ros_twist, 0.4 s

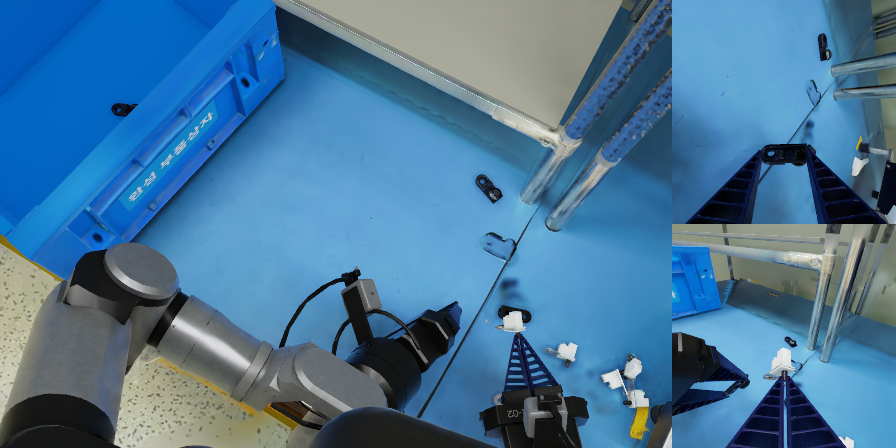R 314 -139 135, 89 41 -21, 43 -90 8, 5. L 331 -45 52, 69 -27 -67, 48 -51 71, 45. Camera 121 34 1132, 25 9 -96, 32 -95 0

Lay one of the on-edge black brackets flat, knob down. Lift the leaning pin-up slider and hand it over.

right_twist: {linear: {x: -0.009, y: 0.052, z: 0.019}, angular: {x: -0.05, y: -0.40, z: 0.27}}
right_gripper: {position: 0.000}
left_twist: {linear: {x: -0.084, y: 0.013, z: -0.011}, angular: {x: 0.73, y: -0.69, z: -1.34}}
left_gripper: {position: 0.000}
